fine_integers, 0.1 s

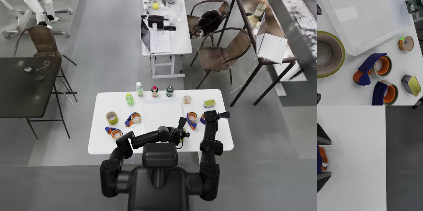R 532 -456 33, 2 -37 -93, -100 -5 0, 44. L 413 -144 173, 54 -20 -82, -34 -94 0, 107. Camera -100 -17 1474, 49 3 -87, 3 -100 -2
53166,-45585,3311,20662,-19654,4006,4365,41332,-14416,17327,28533,-5024,9045,10660

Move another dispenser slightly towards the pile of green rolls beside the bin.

52919,-45784,3730,20658,-19664,4050,0,41298,-13990,17577,28494,-5138,9027,10660
